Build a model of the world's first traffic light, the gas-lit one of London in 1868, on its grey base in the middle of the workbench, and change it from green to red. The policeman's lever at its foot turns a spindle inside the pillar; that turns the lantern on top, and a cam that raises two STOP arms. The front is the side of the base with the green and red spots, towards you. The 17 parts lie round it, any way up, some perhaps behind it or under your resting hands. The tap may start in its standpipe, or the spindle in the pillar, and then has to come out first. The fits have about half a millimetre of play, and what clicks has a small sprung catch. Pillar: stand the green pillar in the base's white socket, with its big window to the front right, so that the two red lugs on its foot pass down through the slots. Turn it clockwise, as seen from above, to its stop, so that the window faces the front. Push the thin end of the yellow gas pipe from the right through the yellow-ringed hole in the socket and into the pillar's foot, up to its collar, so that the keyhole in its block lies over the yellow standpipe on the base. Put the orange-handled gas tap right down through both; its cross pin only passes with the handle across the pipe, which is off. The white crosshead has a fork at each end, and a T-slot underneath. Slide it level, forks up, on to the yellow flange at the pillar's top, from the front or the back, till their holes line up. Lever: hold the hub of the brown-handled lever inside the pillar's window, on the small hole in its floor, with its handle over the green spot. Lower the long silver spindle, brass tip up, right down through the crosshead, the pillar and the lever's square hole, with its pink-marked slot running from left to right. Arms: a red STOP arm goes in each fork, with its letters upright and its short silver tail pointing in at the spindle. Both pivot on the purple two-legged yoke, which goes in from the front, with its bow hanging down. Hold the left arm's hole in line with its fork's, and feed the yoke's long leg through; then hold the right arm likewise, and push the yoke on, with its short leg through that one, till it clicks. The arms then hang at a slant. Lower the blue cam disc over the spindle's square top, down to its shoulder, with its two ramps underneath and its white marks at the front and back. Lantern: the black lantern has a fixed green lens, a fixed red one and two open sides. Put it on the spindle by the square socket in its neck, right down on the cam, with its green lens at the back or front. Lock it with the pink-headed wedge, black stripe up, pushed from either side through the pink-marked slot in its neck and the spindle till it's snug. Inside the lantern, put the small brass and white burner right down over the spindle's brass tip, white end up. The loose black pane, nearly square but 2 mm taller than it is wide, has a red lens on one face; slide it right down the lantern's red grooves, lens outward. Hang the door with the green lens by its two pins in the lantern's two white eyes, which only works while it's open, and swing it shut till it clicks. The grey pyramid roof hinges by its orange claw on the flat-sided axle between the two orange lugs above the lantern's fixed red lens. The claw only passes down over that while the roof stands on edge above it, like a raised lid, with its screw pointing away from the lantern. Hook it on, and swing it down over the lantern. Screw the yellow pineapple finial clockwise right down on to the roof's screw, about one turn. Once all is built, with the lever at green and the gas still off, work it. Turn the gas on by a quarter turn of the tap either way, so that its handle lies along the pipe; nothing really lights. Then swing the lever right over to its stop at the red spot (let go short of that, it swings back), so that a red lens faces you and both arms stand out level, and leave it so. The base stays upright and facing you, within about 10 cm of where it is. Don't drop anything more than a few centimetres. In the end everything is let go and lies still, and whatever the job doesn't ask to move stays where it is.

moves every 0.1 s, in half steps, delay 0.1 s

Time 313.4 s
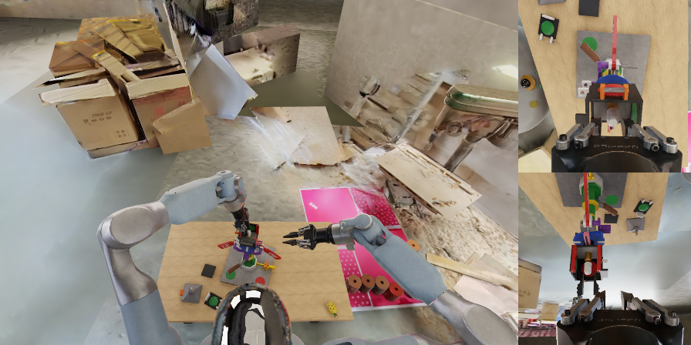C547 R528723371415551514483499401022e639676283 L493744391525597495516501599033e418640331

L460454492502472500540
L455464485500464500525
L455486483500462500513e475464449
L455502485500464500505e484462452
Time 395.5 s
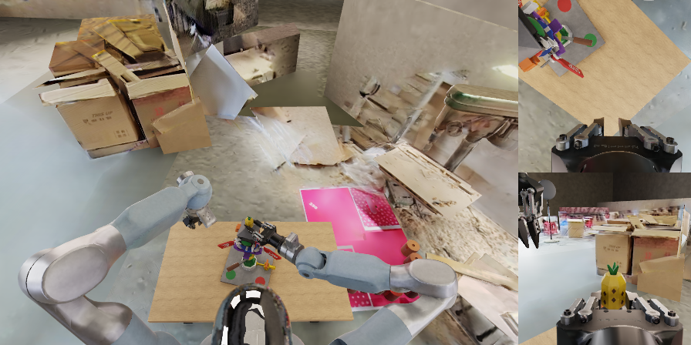C547 R494729394428521567568499573033e626678316 L444720381483597519424499435021e414615296

R494504491498532500490
R494504491498532500490
R497504492498534502490
R497504492496534503490
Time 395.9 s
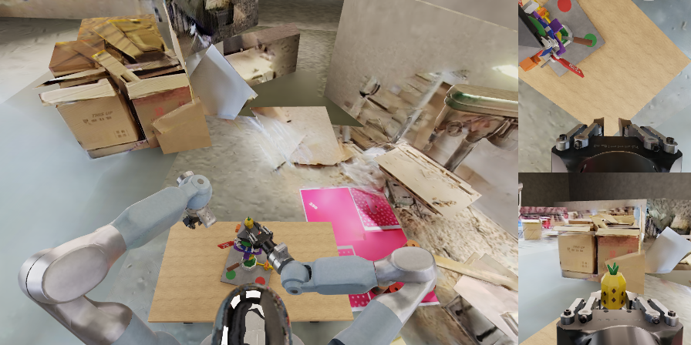C547 R494729394448520583585499553033e618679326 L444720381483597519424499435021e414615296

R495504493496518501490
R493504493e493512507
R499504496e506510497
R500504498
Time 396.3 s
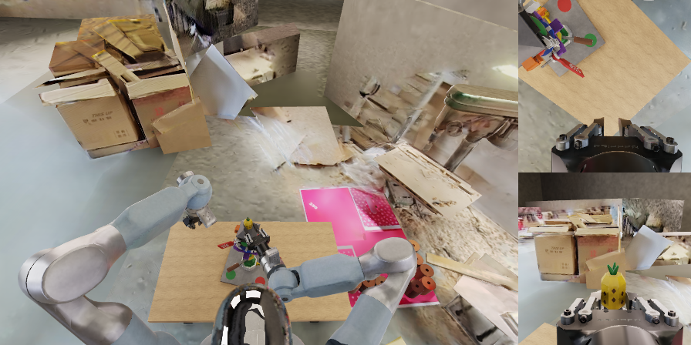C547 R494729393458521588590500543033e610682334 L444720381483597519424499435021e414615296

R500504498
R500504498
R500504498
R500504498
R500504498
R502502498500498500516
R500502498500498500516
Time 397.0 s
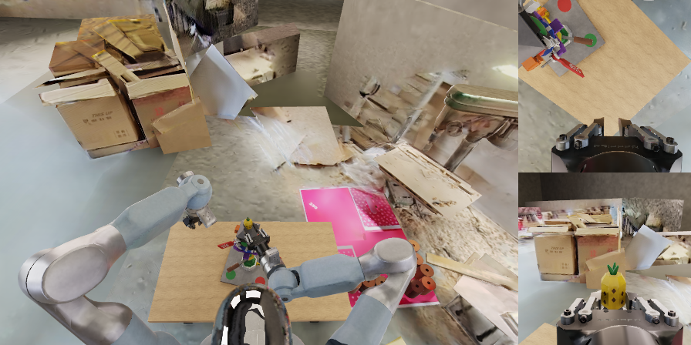C547 R494730393457521588590500543034e610683334 L444720381483597519424499435021e414615296

R500502498500500500513
R498494500500500500505
R500494500
R498488500
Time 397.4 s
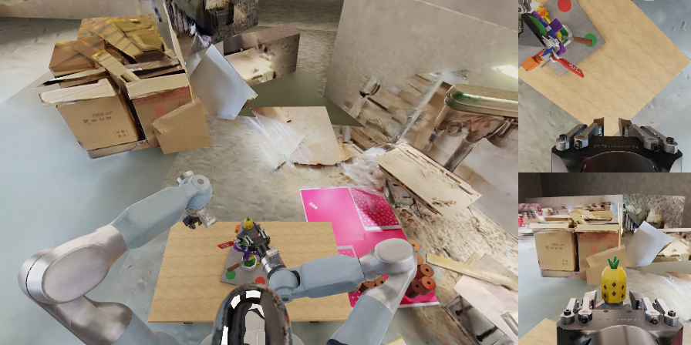C547 R494731393458523588590500544048e610683334 L444720381483597519424499435021e414615296

R498488500
R506484487 L529496505499490496528
R513480471 L559492511497482492528
R515482467 L561492516497484492519
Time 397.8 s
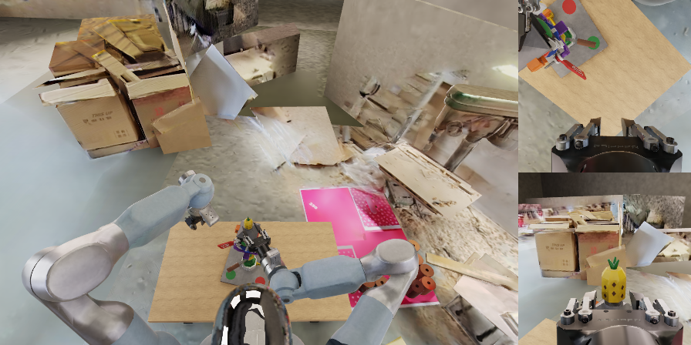C547 R495730391457523588590500544048e612683333 L448720381484597517428500431037e416615297

R521488466505496503500 L562492518497482492500
R531492466505494503500 L567492515494480491500
R533500468500494502500 L563492516497484492500
R544504474503490506500 L560492518497484492500
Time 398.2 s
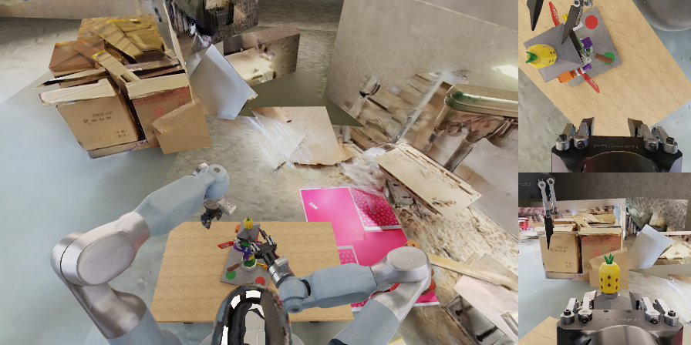C547 R500730384455521587589501546048e619683324 L462718384488599512437502422048e424615304

R559510478507486507500 L563492516494482491500e521516541
R570520482505488505500 L564492518494480491500e519520541
R568518483505486507500 L567492515496482490500
R571516486505486507500 L567490515497482492500
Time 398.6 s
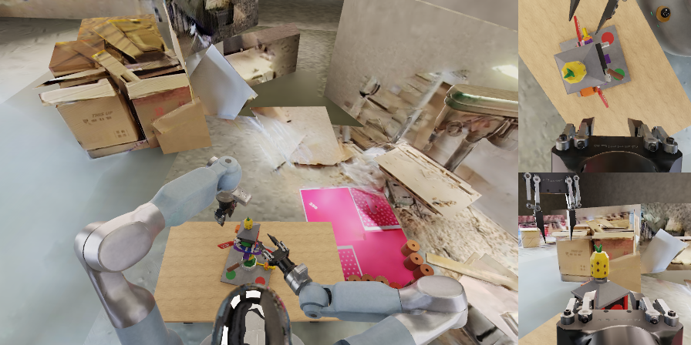C547 R511733379444516581583503556048e634685302 L474717387492599507449502414048e430618312

R573520490505488505500 L565490515495482493500
R571516490507488505500 L566492517494482491500e521524539
R571518490507488505500 L566492517496482490500e515526540
R568516493507488505500 L561494514496484490500
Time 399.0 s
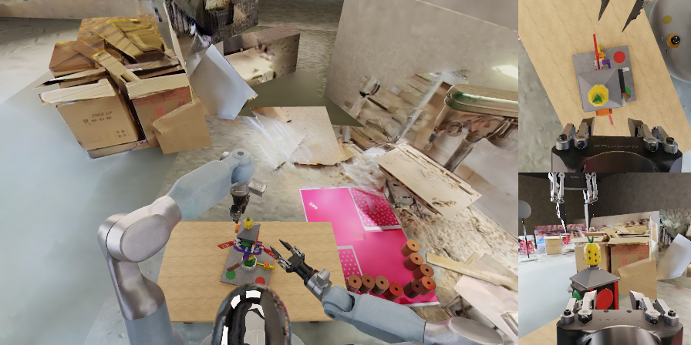C547 R523737374434510574575505566048e641687276 L488715389497600503461501408048e436620318

R546510498505494503500 L540496508497490494500
R538510500502496502500 L515498506
R531506493505492503500 L504498501
R536506498504496501500 Le489508506
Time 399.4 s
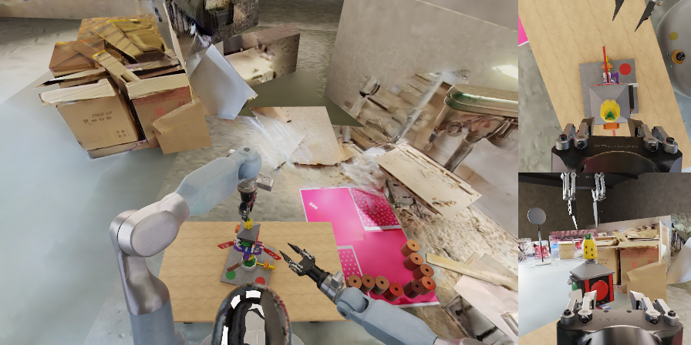C547 R532739372428507570570506571048e641689264 L494715391500600501467501406048e439623321

R530508497502496502500 Le489508508
R522502498
R520502501504498501500
R516500499
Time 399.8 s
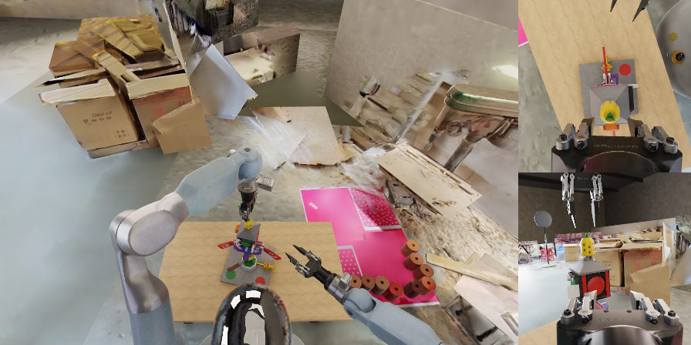C547 R537741371426505567568506573048e641689261 L495715391500600501466501406048e438624322

R514504500502498500500
R512500500502496500500
R514498500
R514496502504498501500
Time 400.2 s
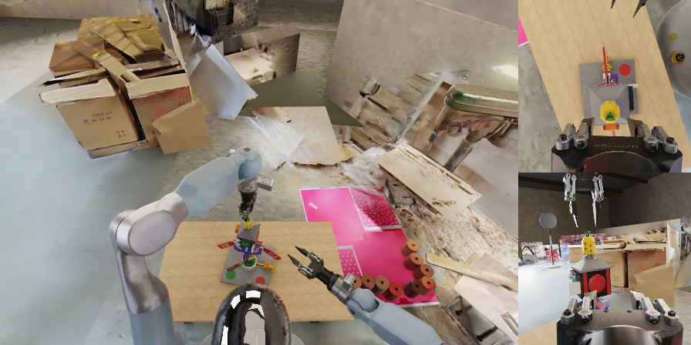C547 R539742370425504566566506575048e641689260 L495715391500600501467501406048e438624322

R509494503
R503500504
hold
hold
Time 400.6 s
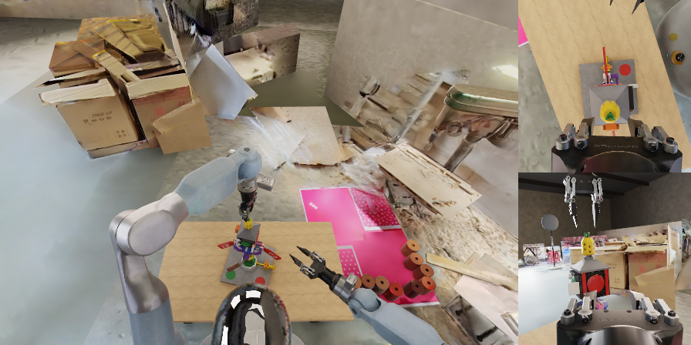C547 R540742370424503565565506576048e641689260 L495715391500600501467501406048e438624322

R502496502
R502496502
R500496502
R500496502
R500496502
R500496502
R500496502
R500496502
R500496502
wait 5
L500516502
L500534502
L502542500
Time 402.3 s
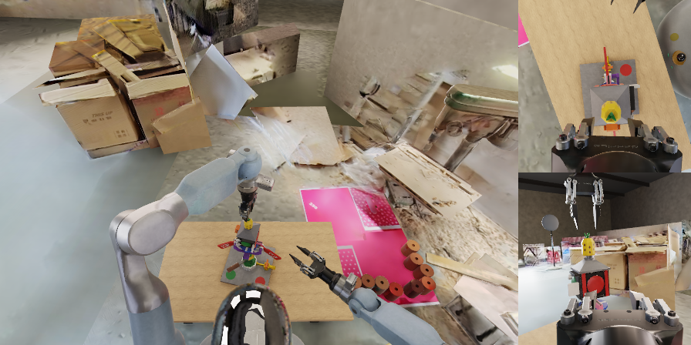C547 R540742370424503565565505576048e641689260 L495716391501600501467502406048e437624323

L500538498
L498528498
L498522498
L498520500e489512510
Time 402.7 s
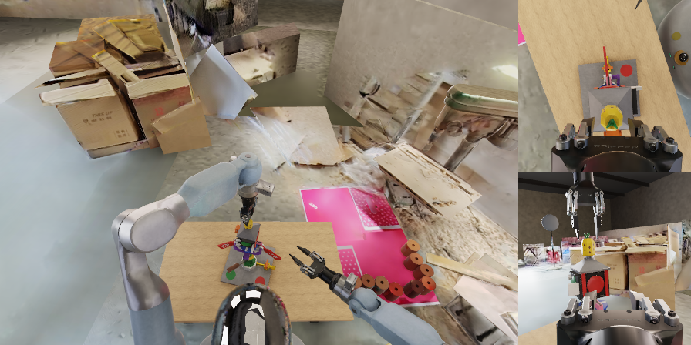C547 R540742370424503565565505576048e641689260 L495723391501600501467501406048e437626325

L498518500e490512512
L504516497
L502514500
L500514500
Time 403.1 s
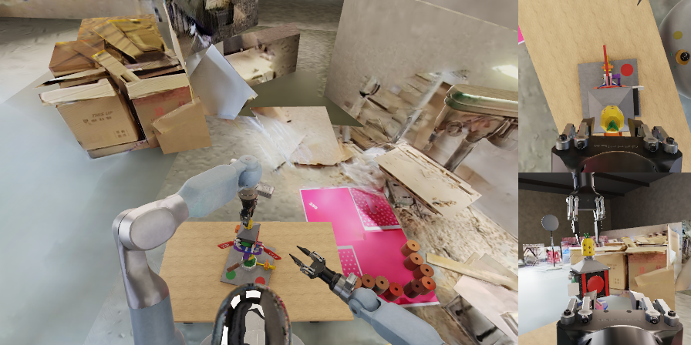C547 R540742370424503565565505576048e641689260 L495726391500600501467501406048e436628326

L500508500500500500467
L500504498500500500467
L500502500500500500477
L500502500500500500484
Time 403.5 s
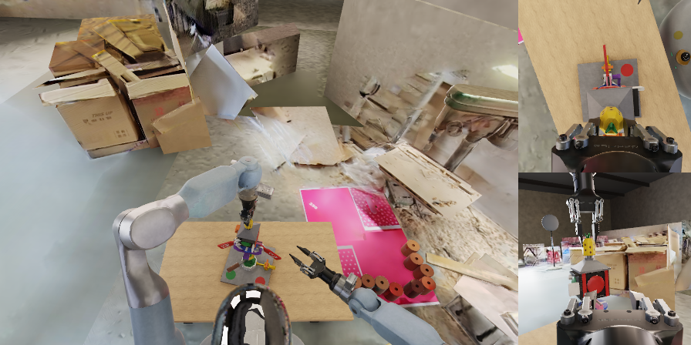C547 R540742370424503565565505576048e641689260 L495727391501600501467501406033e436628327

L500502500500500500484
L500502500500500500484
L500502500500512500490
L500504500500524500490
L500504498500558500490
L500504498500590500490
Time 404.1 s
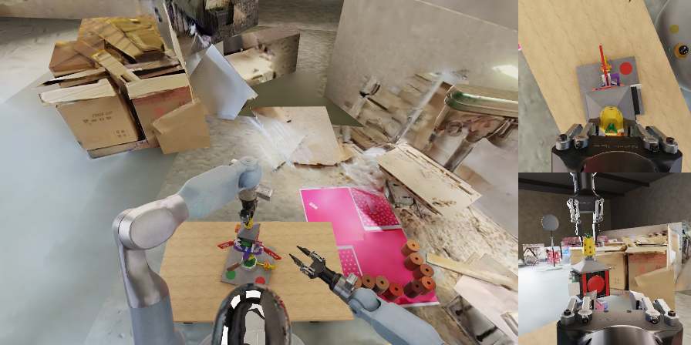C547 R540742370424503565565505576048e641689260 L495727392501600501452502412033e435629327

L501506496500598502490e475528518
L501506496500596502490e475528518
L503506493498598500490
L501506496498598500490
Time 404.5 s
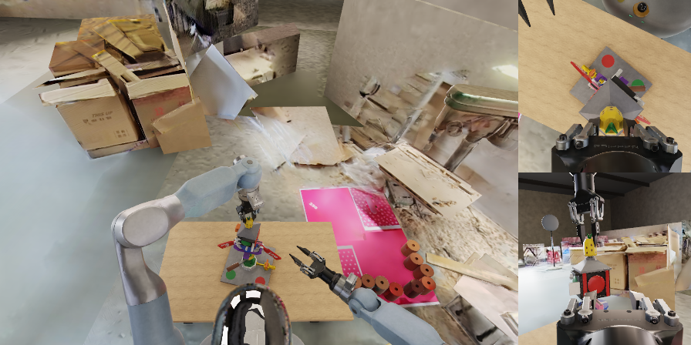C547 R540742370424503565565505576048e641689260 L495727392501600502406501466033e431633330

L502504498500554500490
L502504498500512498490
L501504496
L502504498
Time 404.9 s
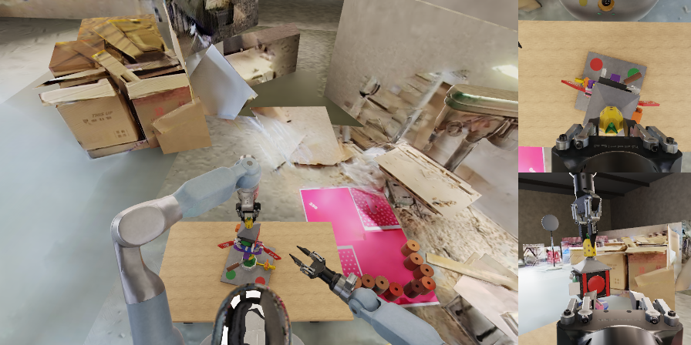C547 R540742370424503565565505576048e641689260 L495727392501600502400501498033e428636331

L502504498
L502504498
L502504498
L502504498
L502504498498500500517
L502504498498500500517
L500504498500502502513
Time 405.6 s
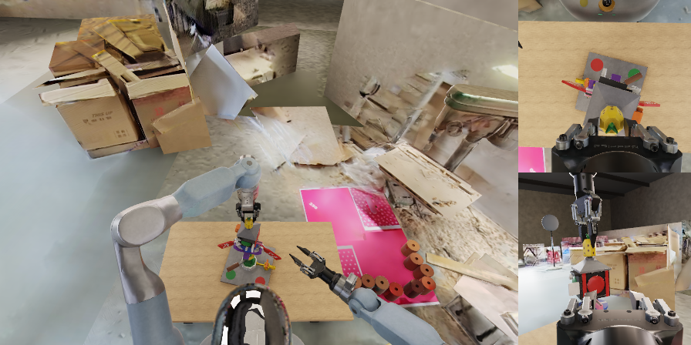C547 R540742370424503565565505576048e641689260 L495728392502600501400502498040e428636332

hold
hold
hold
hold
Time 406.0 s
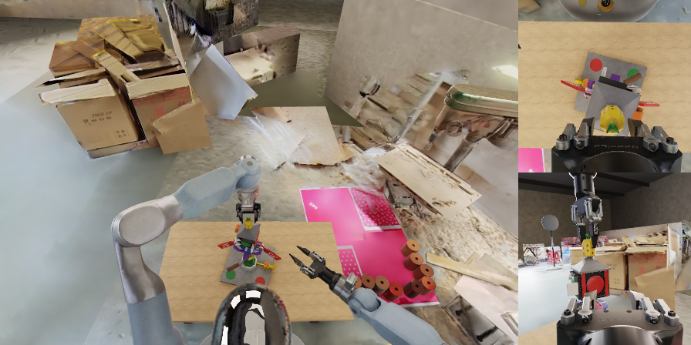C547 R540742370424503565565505576048e641689260 L495728392501600501400501499048e429636332

L500498500500456500500
L500498500498410498500
L494498501498396500500
L494498503500396502500
L496498501500398502500
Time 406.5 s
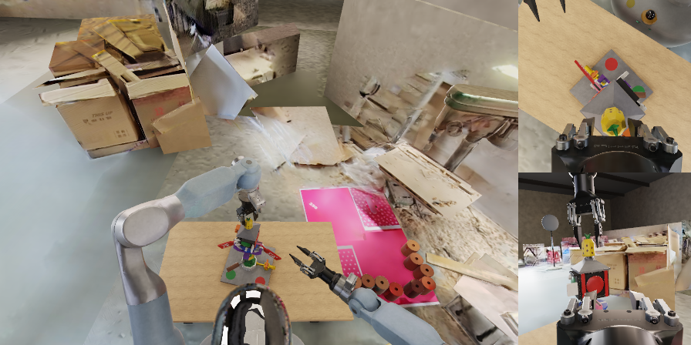C547 R540742370424503565565505576048e641689260 L495728391502600501420502440048e431633330

L498498500498398500500
L496498501498398500500
L497498505500398500500
L496498503500442502468
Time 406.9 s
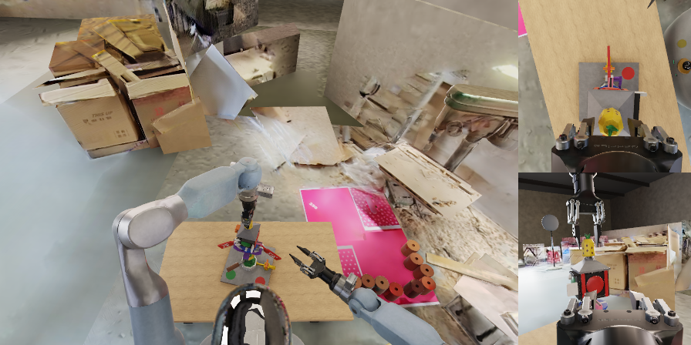C547 R540742370424503565565505576048e641689260 L496728391501600500486501401048e435630328

L494498501500486502468e515488491
L500498500500498500477
L498498502500500500484
L500498500500500500484
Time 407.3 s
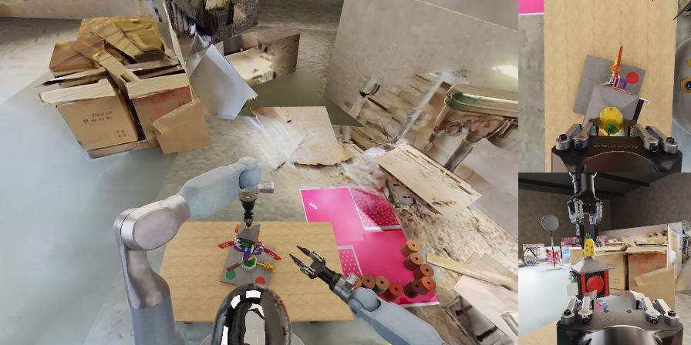C547 R540742370424503565565505576048e641689260 L495728391501600501501501400033e437627326

L500498500500500500484
L500500500500512500490
L500502500500524500490
L500502498500558500490
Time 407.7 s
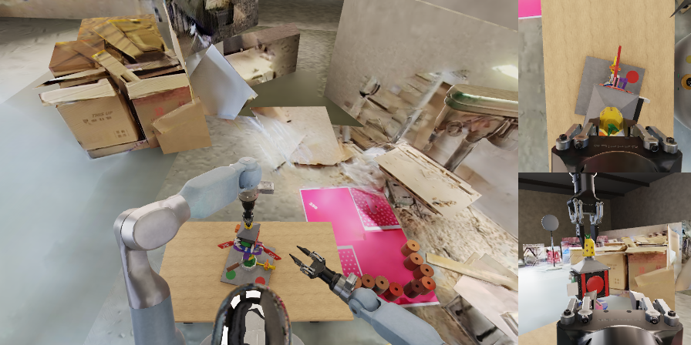C547 R540742370424503565565505576048e641689260 L495728391501600501495501400033e437628326

L500502498500588500490e489508506
L502502498500594500490
L502502498500594500490
L504502497500594500490
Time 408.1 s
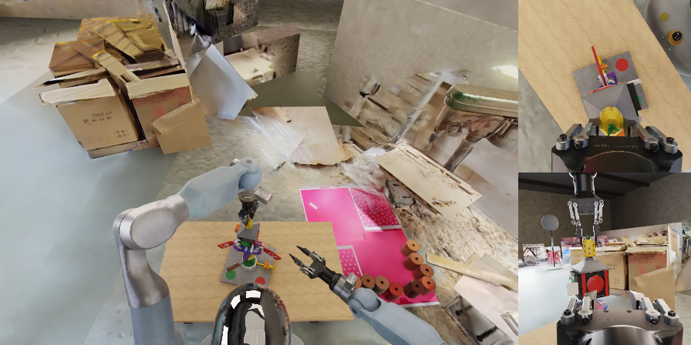C547 R540742370424503565565505576048e641689260 L495728392500600502437502423033e435629327

L502502498498594500490e473528519
L501502496498596500490e471532521
L504502499500596498490
L504500499500552498490
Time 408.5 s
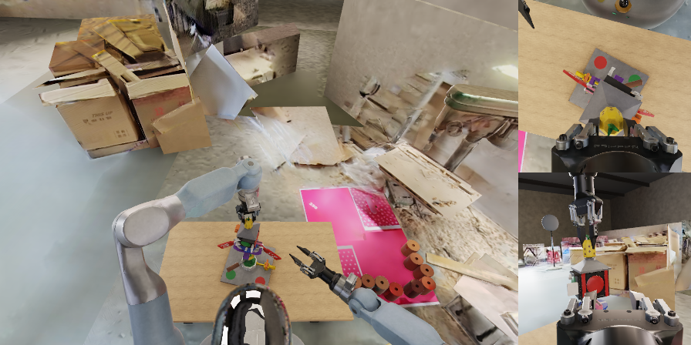C547 R540742370424503565565505576048e641689260 L494728392500600501401500485033e431634330

L504500497498512498490
hold
hold
hold
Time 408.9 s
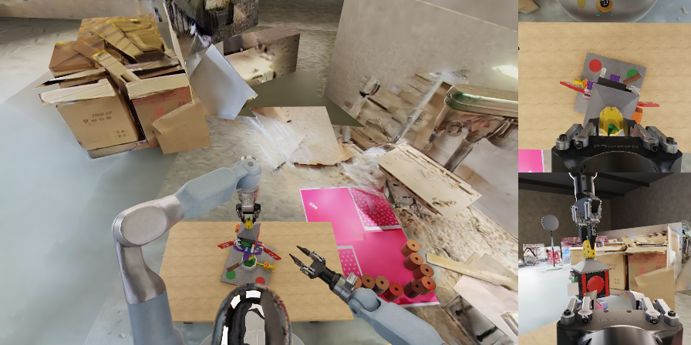C547 R540742370424503565565505576048e641689260 L495728391501600501400501499033e430635331

hold
L502500500500500500517
L502500500500500500517
L502500500500500500513
hold
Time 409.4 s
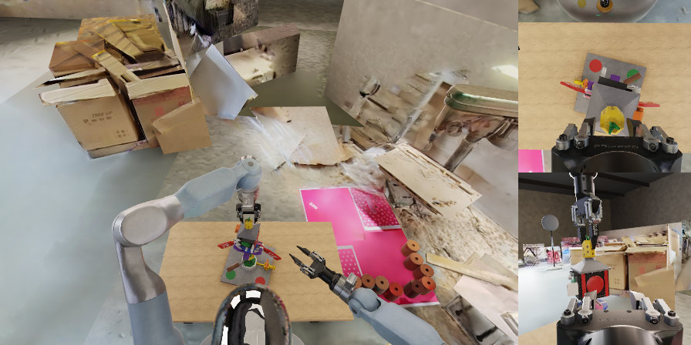C547 R540742370424503565565505576048e641689260 L495728391501600501400501499046e430635331

hold
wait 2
L500500500500454500500
L500500500500408498500
L490498504500398502500
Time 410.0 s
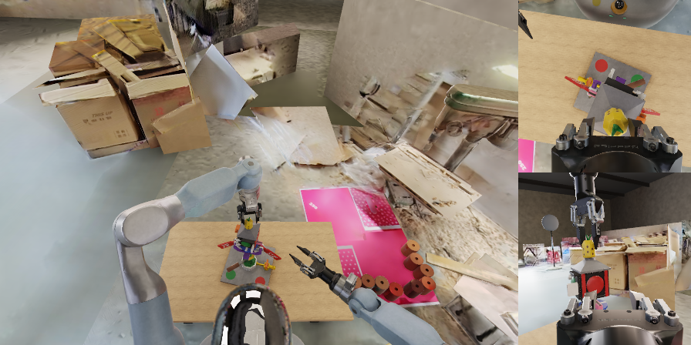C547 R540742370424503565565505576048e641689260 L496729391502600500403502475047e431634331

L490498502500398502500
L492498501500398502500
L492498503500398502500
L494498503500398502500e506494497
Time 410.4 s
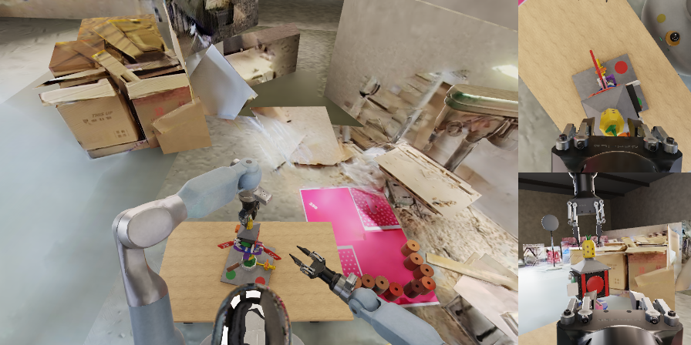C547 R540742370424503565565505576048e641689260 L496728391501600501449501414048e434630328

L494498503500398500500e518482487
L498498502500444498468
L487498506503488504468
L494500503500498502477
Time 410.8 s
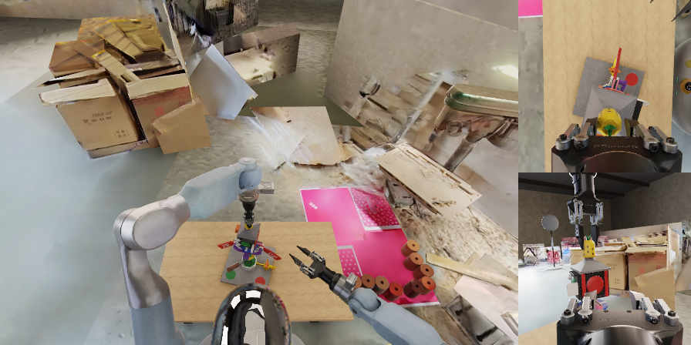C547 R540742370424503565565505576048e641689260 L496728391501600500501500400036e437628326

L496500501500498502484
L496500501500500502484
L496500501500500500484
L496500501500512500490
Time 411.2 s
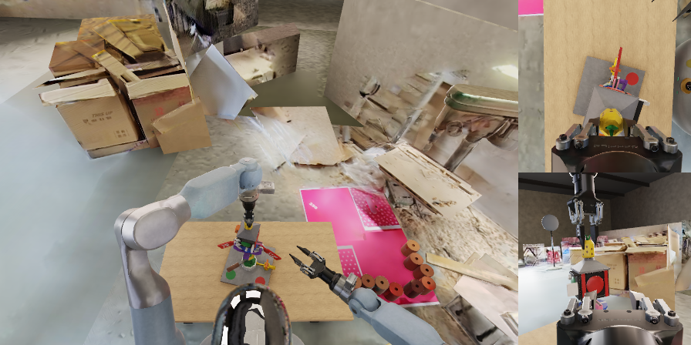C547 R540742370424503565565505576048e641689260 L496728391501600501501501400033e437628326

L496500501500524500490
L494500503500538502490
L494500503502550502490e498500500
L496502501502554500490
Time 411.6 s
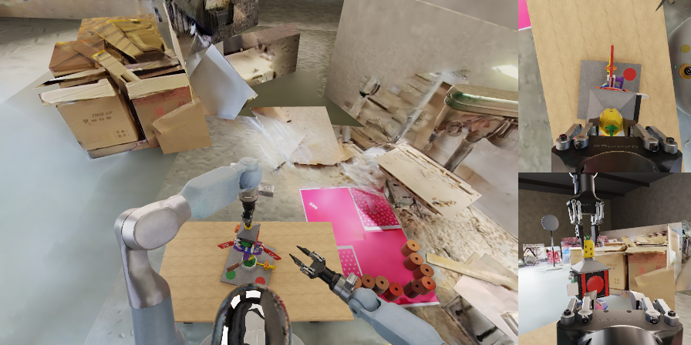C547 R540742370424503565565505576048e641689260 L495728391501600501479501402033e437628326

L498500498500556500490
L498500500500556500490
L498502502500554500490e478520514
L496500503500554500490e476522514
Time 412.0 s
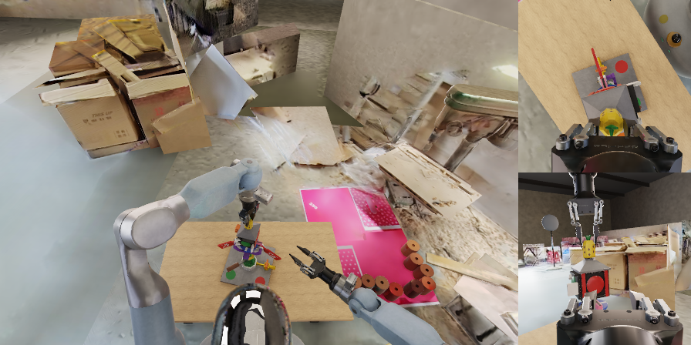C547 R540742370424503565565505576048e641689260 L495728391500600501440501420033e436629327

L500502502500554498490
L500502502502554500490
L498502502502554500490
L500502500500556500490
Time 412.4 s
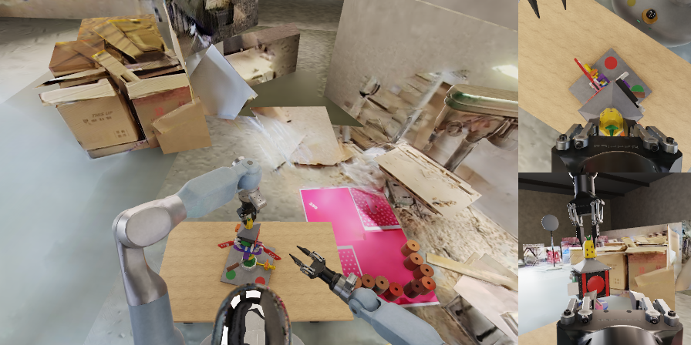C547 R540742370424503565565505576048e641689260 L495728391501600501413501451033e432632330

L500502500500556500490
L500502502500554500490
L500502502500554498490
L500502502500530498490
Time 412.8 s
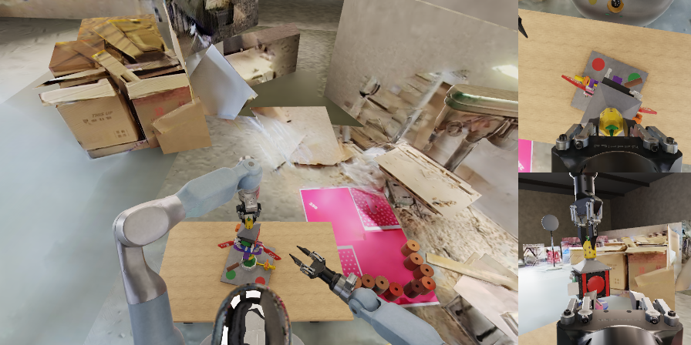C547 R540742370424503565565505576048e641689260 L495729391500600501400500491033e431634331

L502500500500506498490
hold
Le492508503
L500502500500500500517
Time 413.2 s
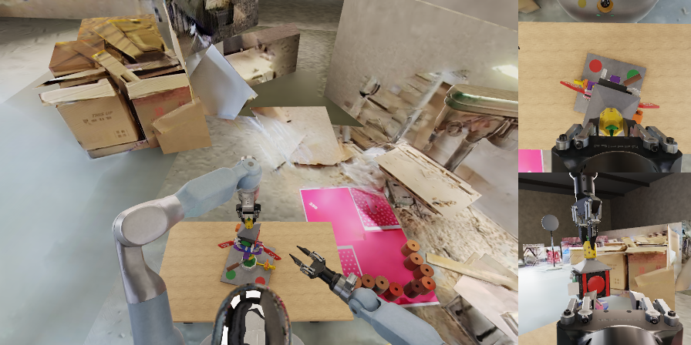C547 R540742370424503565565505576048e641689260 L495729391501600501400501499033e430635332

L500502500500500500517e499496496
L500500500500500500513
hold
hold
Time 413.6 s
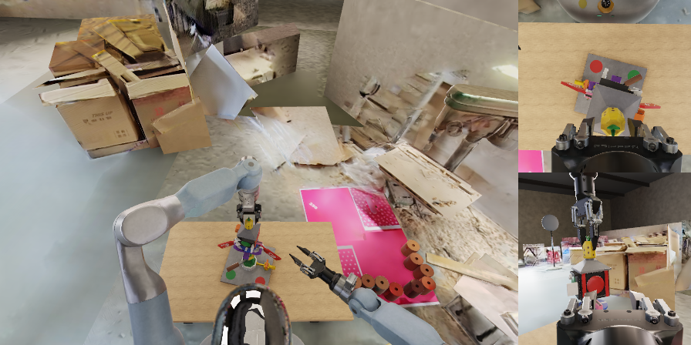C547 R540742370424503565565505576048e641689260 L495729391501600500400501499048e430635332

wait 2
L498500502500456500500
L500500500500410498500
L492498503500396502500
L492500501500398502500
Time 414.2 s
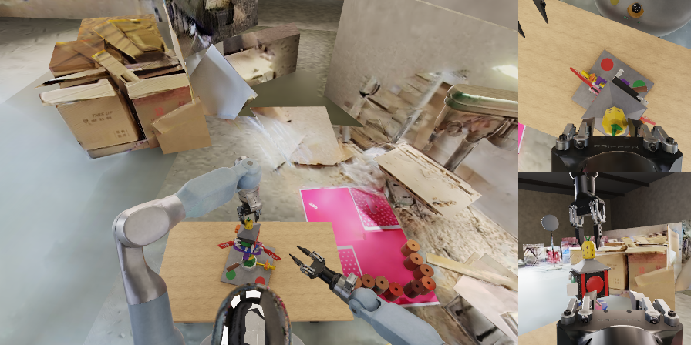C547 R540742370424503565565505576048e641689260 L496729391502600500410502456048e432633330

L494500499500398502500
L494500499498398502500
L496502501498398500500e506496499
L497500505500398500500e518484489
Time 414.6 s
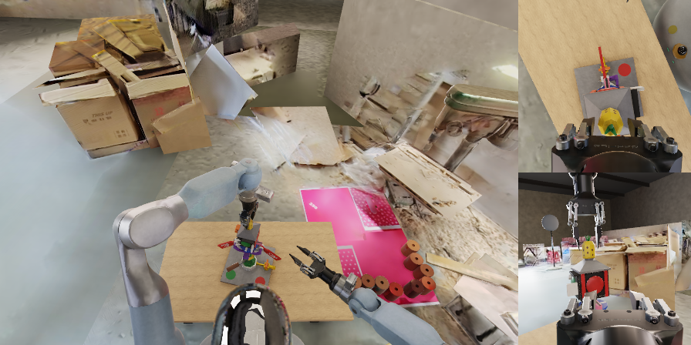C547 R540742370424503565565505576048e641689260 L495729391501600500467501406048e435630328

L498500500500442500468
L490498504501488504468
L496502501500500502477
L498502498500500500484
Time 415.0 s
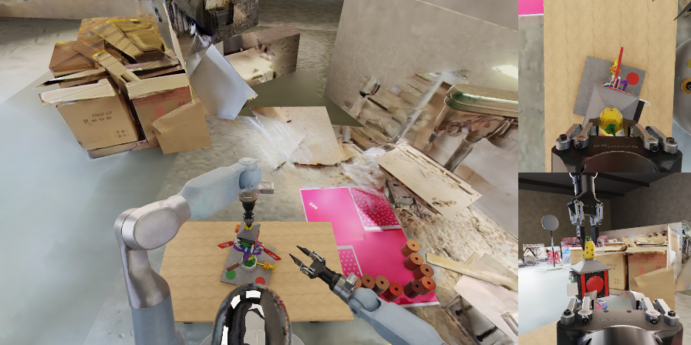C547 R540742370424503565565505576048e641689260 L495729391501600501501501400033e437628326

L498502498500500500484
L498502498500500500484
L500502498500512500490
L500502498500524500490
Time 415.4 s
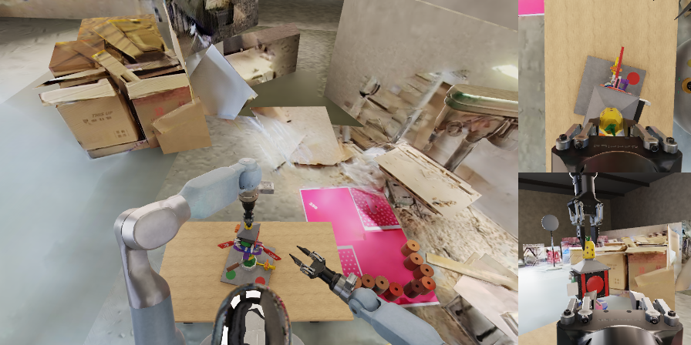C547 R540742370424503565565505576048e641689260 L495729391501600501499501400033e437628326

L497502496498540500490
L498502498500552502490e500502502
L500502498500554500490e493508505
L499502496500554500490
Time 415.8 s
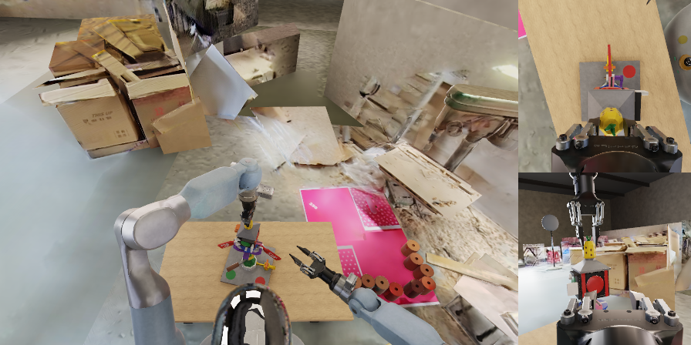C547 R540742370424503565565505576048e641689260 L495729391501600501468501405033e437628327

L500504498500554500490
L500504500500556500490
L500500500500500500490
L500500500500500500490
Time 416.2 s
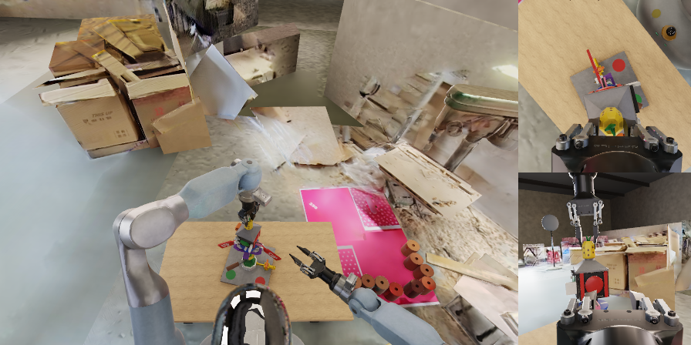C547 R540742370424503565565505576048e641689260 L495729391501600501439501421033e435629327

L498500500500516500490
L500500500500506500490
hold
hold
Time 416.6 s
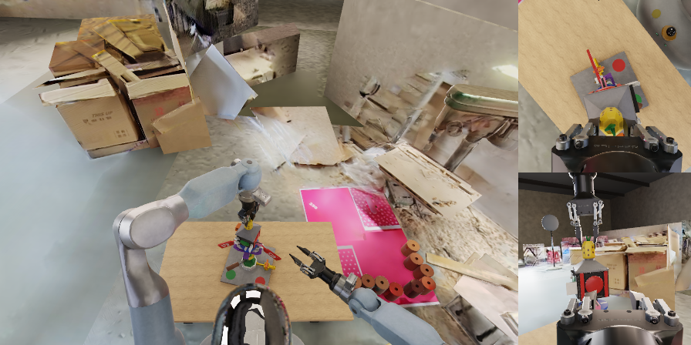C547 R540742370424503565565505576048e641689260 L495729391501600501437501423033e435629327

hold
L500500500500486500490
L500500500500474500490
L500500500500482500517
L498500500500496500517
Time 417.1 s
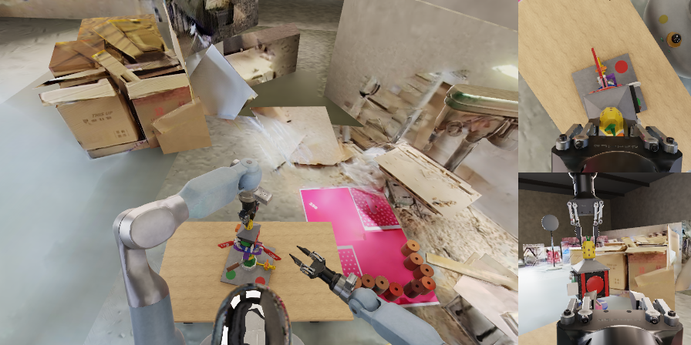C547 R540742370424503565565505576048e641689260 L495729391501600501445501416034e435629327

L498500500500500500513
hold
hold
hold
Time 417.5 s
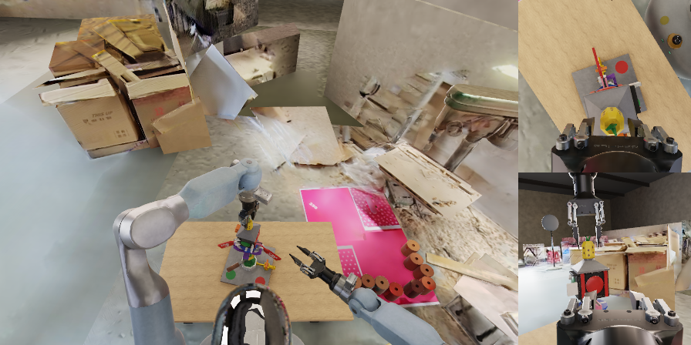C547 R540742370424503565565505576048e641689259 L495729391501600501446501416048e435629327

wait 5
R505524481492502499460 L500484500
R512548464485502496460 L500468500
R512560453483500497463 L500458502
R505536471490500500482 L504472501
